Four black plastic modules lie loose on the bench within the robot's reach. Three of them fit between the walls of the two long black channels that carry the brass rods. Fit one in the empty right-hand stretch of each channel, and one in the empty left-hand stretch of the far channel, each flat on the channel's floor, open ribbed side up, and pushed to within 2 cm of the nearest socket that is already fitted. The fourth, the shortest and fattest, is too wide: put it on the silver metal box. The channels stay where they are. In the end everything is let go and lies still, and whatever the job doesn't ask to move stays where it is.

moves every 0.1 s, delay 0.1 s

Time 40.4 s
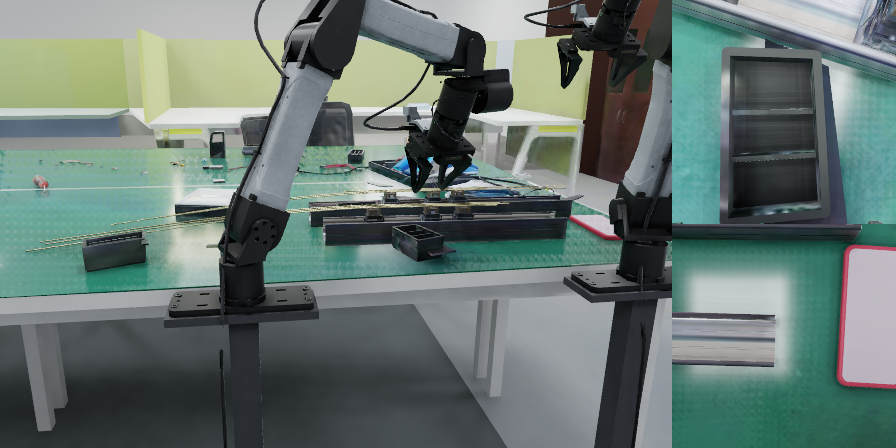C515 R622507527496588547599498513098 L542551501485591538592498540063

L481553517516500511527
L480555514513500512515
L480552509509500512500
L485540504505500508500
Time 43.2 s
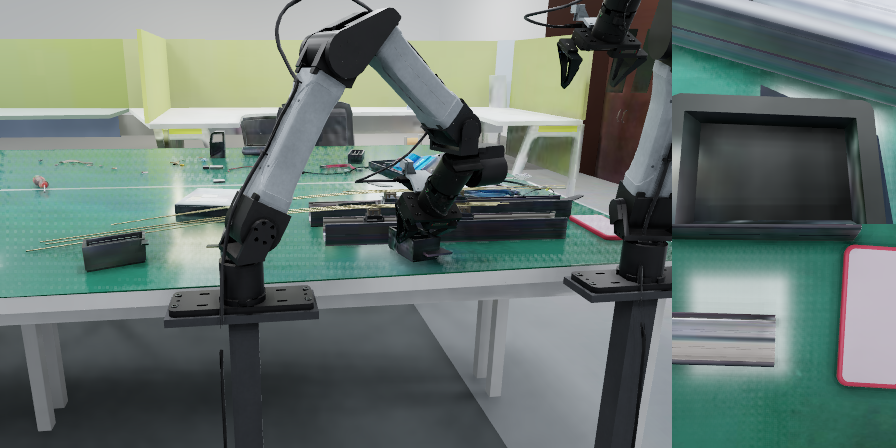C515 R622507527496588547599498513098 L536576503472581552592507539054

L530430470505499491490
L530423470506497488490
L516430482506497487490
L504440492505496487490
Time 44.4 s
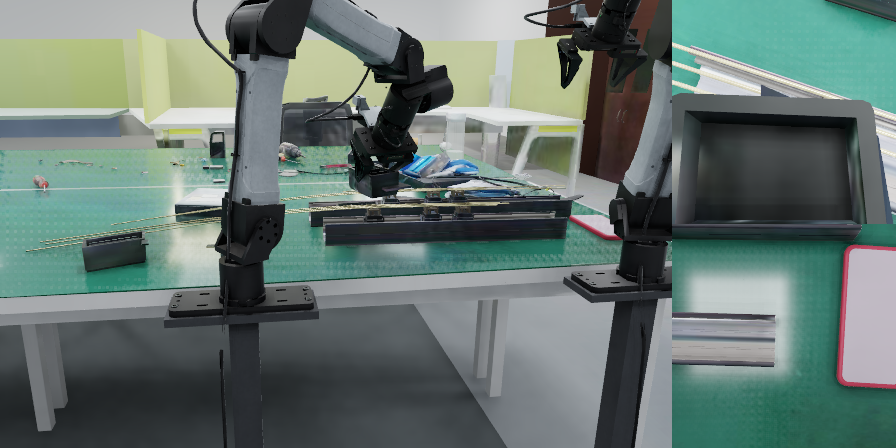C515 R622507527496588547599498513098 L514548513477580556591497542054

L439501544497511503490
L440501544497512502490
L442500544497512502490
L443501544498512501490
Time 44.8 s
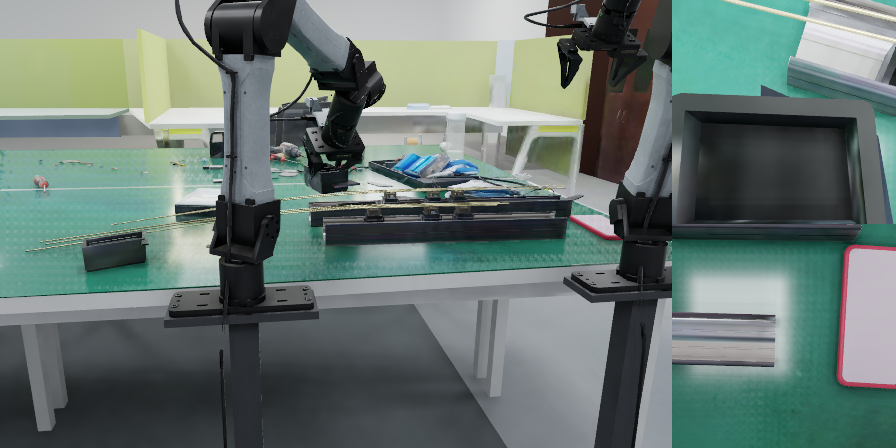C515 R622507527496588547599498513098 L491550531477580555591499540054

L445504546498513501490
L446507549497512500490
L448504554498512499490
L450495560502512498490
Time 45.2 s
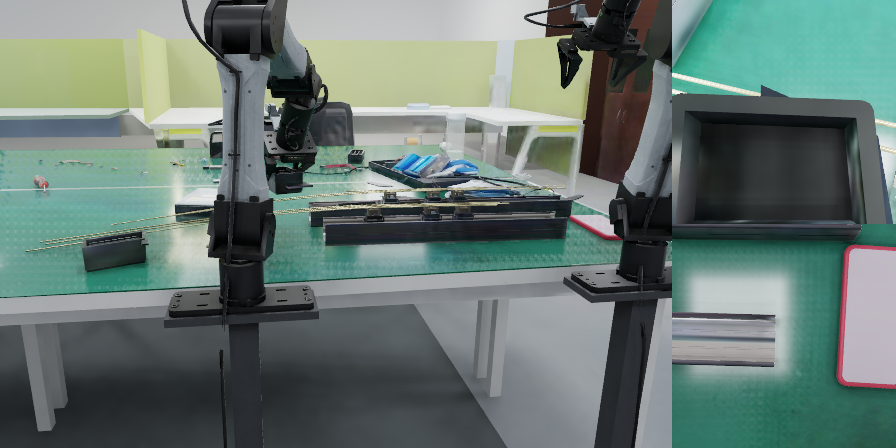C515 R622507527496588547599498513098 L469554544477582552593502537054

L449491562504512498490
L448492561504511498490
L447493561504511498490
L447493559504510498490
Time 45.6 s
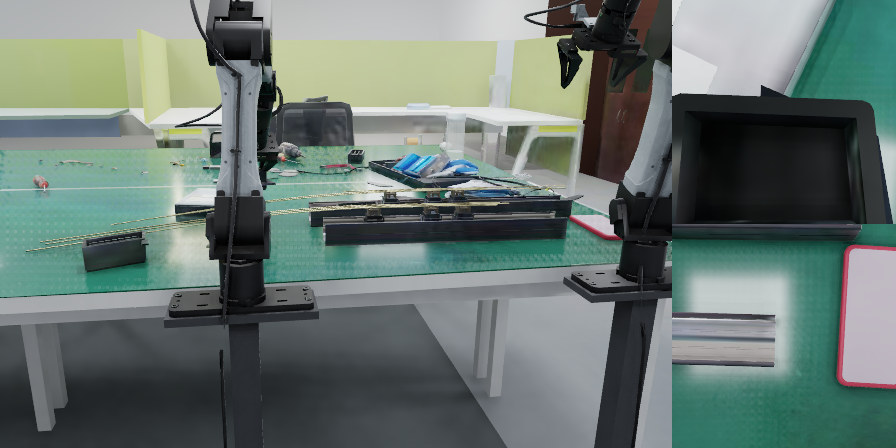C515 R622507527496588547599498513098 L449557562479583552594502533054

L453493551504510498490
L460492546505509498490
L472490536505508498490
L481488529505507498490
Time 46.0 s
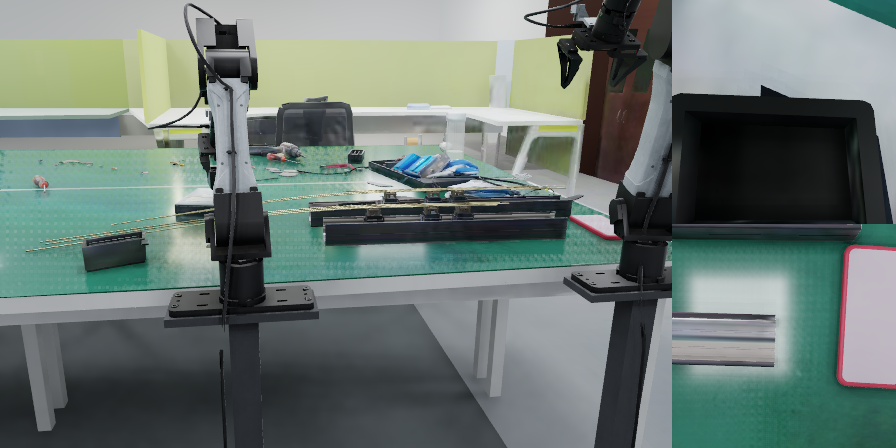C515 R622507527496588547599498513098 L432559577482583552595502530054

L491487519505506498490
L496487514505505498490
L499487509505504498490
L499488508504503498490
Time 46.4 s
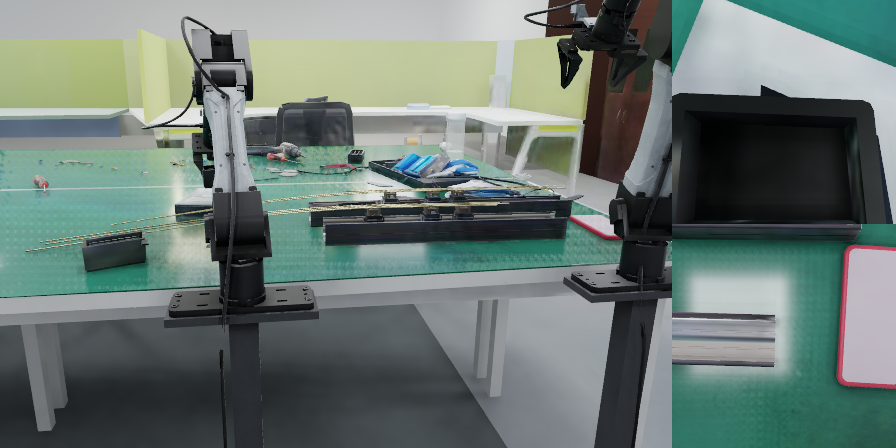C515 R622507527496588547599498513098 L429559581484583553596502527054

L498489507504503498490
L498488508504502499490
L498490506504502499490
L499494504503501499490
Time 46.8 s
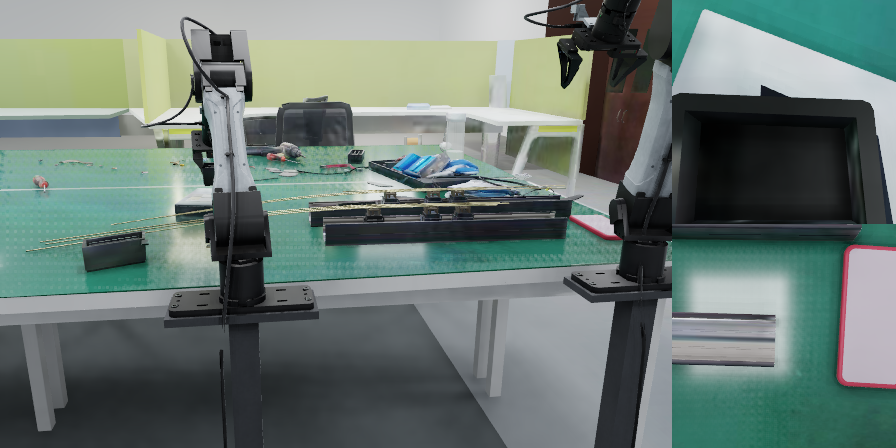C515 R622507527496588547599498513098 L429557582485582555597501525054

L500498502
L500498502
L500498502
hold
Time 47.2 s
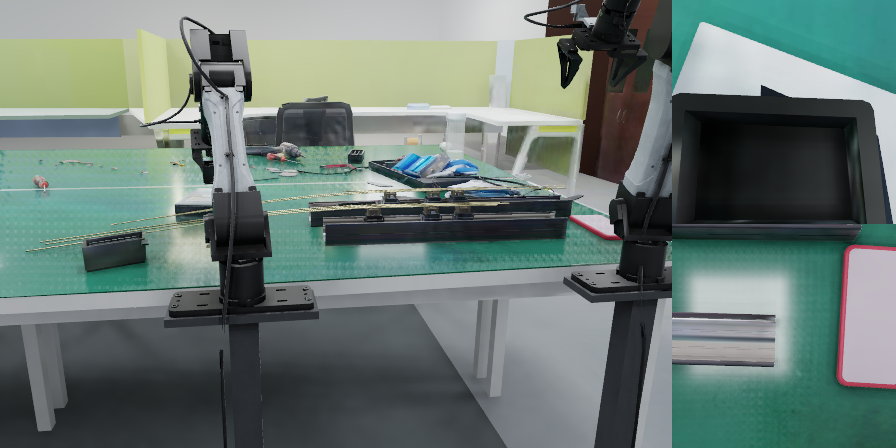C515 R622507527496588547599498513098 L429557583487582556597499524054

hold
hold
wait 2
L500507500
L500515500
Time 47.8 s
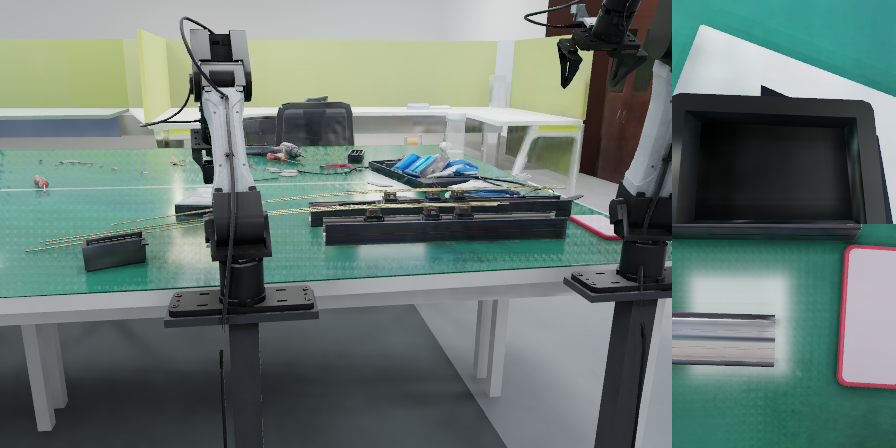C515 R622507527496588547599498513098 L429556583486581557597499524054

L500524497
L502536491495500499490
L503536490494500499490
L502534490494500499490
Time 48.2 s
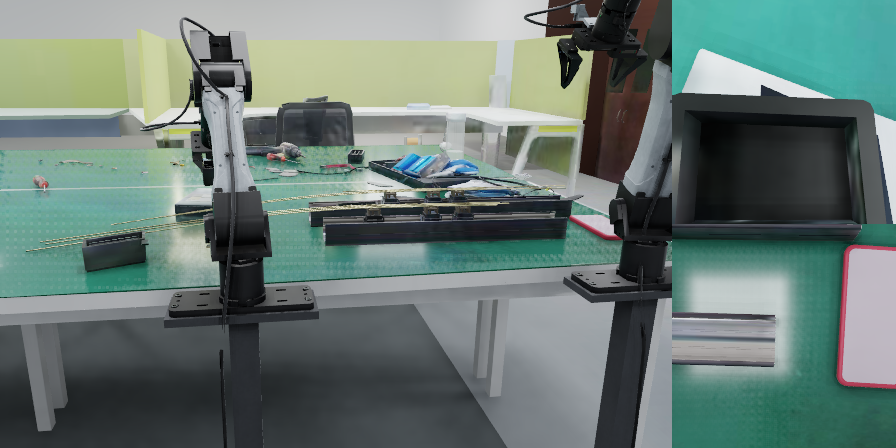C515 R622507527496588547599498513098 L428558585485578560597499524054

L502528491494500499490
L502524491495500499490
L502520491495500499490
L502519491495500499490
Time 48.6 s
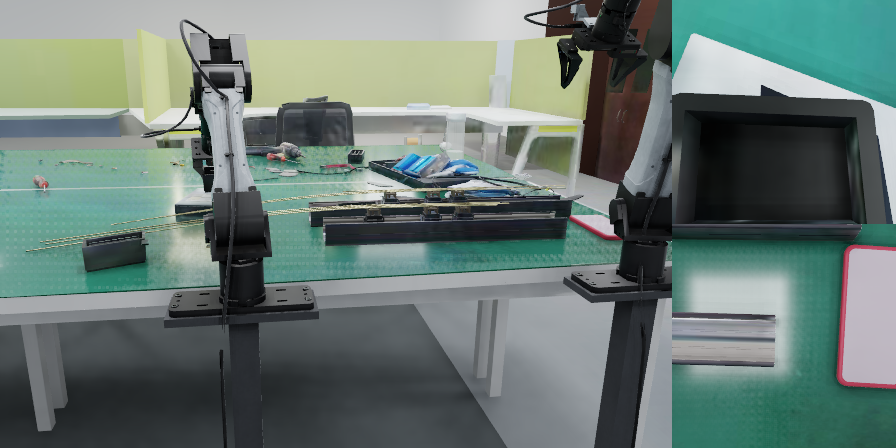C515 R622507527496588547599498513098 L428562585486579560597499524054

L502518491495500499490
L502518490495500499490
L502515492496500499490
L501509495
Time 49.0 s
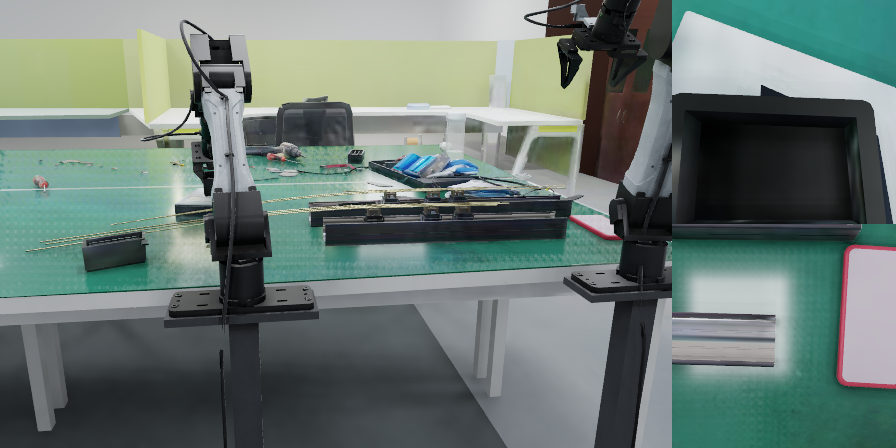C515 R622507527496588547599498513098 L429564584486580558597499524054

L500504498
hold
hold
hold
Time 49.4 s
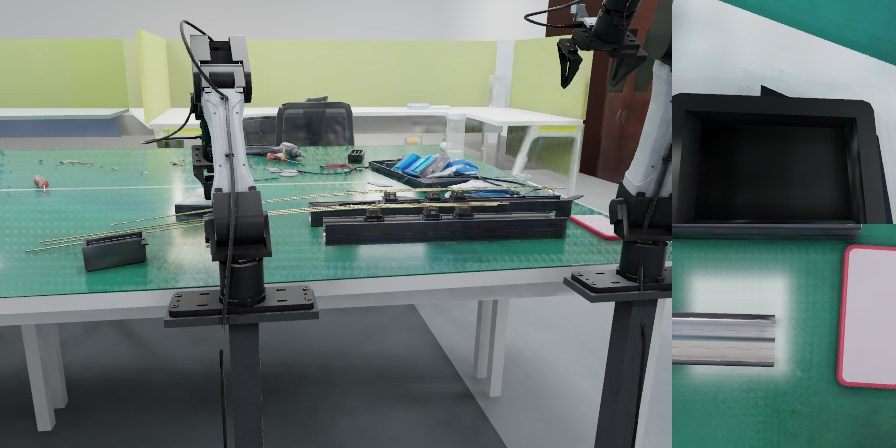C515 R622507527496588547599498513098 L429566583486581557597499524054

hold
hold
L500500500500500500535
L500500500500500500535
L500500500500500500527
